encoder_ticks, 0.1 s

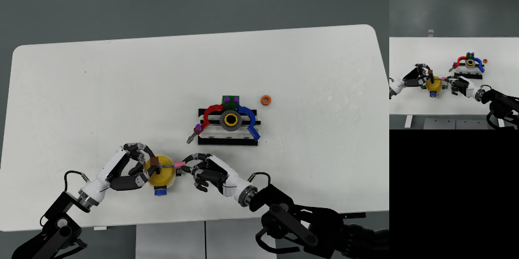R joints 31 -18 17 104 -19 -30 -4, 327 56 139, 31 89 34, 69 3 -72, 14, tips -41 131 186, -46 167 205, -49 122 152, -69 128 142, -89 134 133. L joints 1 40 -51 -99 51 -6 -27, 322 117 191, 7 -95 31, 100 7 1, 14, tips 37 103 197, 41 153 209, 44 111 155, 65 115 148, 87 119 142. Camera 158 27 959, 30 0 -95, 0 -100 0
2406,1840,2246,3226,1834,1710,2002,14,-41,131,186,-46,167,205,-49,122,152,-69,128,142,-89,134,133,2054,2498,1473,919,2626,1976,1741,14,37,103,197,41,153,209,44,111,155,65,115,148,87,119,142

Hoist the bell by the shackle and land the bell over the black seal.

2408,1850,2244,3223,1832,1702,2000,0,-41,131,186,-46,166,205,-49,122,151,-69,128,142,-89,134,133,2054,2498,1473,919,2626,1976,1741,0,37,103,197,41,153,209,44,111,155,65,115,148,87,119,142
